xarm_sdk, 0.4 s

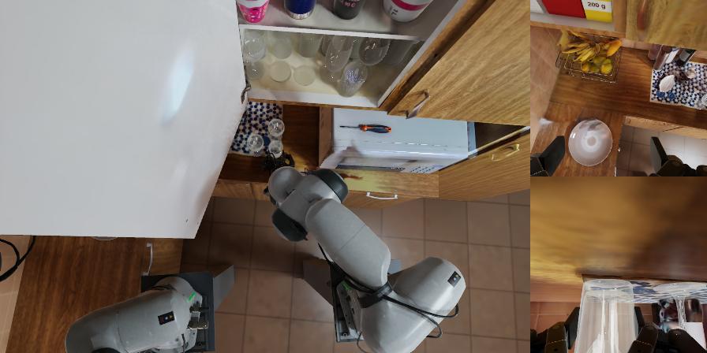R 553 -69 41, 89 6 -46, -7 100 0, 58. L 345 526 760, 47 1 -88, 2 -100 0, 89. Camera 160 4 1496, 19 -1 -98, -6 -100 0
right.set_servo_cartesian([553.2, -69.4, 41.0, 179.8, 62.6, -176.4])
right.set_gripper_position(555)
left.set_servo_cartesian([345.4, 526.1, 760.3, -180.0, -28.1, 0.9])
left.set_gripper_position(847)

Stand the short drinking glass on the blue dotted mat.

right.set_servo_cartesian([553.0, -68.9, 40.8, 179.6, 62.7, -176.5])
right.set_gripper_position(850)
left.set_gripper_position(848)
